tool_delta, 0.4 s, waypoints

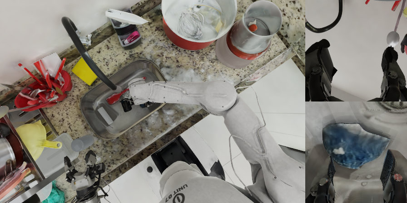R -46 903 76, 3 100 -4, -37 4 93, 72. L -273 578 -164, -24 1 97, -97 0 -24, 73. Camera 937, 0 100 6, 100 0 0

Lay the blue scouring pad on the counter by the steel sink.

R501499500500500500493 L500500500500500500502
